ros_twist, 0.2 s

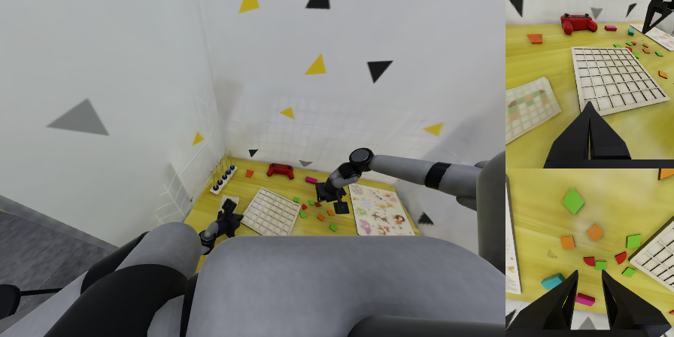R 406 -258 65, 1 -1 -100, -5 100 -1, 38. L 338 111 36, 58 -65 -50, -68 -72 15, 0. Base. Camera 63 61 626, 69 0 -72, 0 -100 0

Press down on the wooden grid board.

right_twist: {linear: {x: 0.016, y: -0.009, z: -0.040}, angular: {x: 0.01, y: -0.03, z: 0.71}}
right_gripper: {position: 0.039}
left_twist: {linear: {x: -0.001, y: 0.001, z: -0.002}, angular: {x: 0.00, y: 0.00, z: 0.00}}
left_gripper: {position: 0.000}
cmd_vel: {linear: {x: 0.000, y: 0.000}, angular: {z: 0.00}}
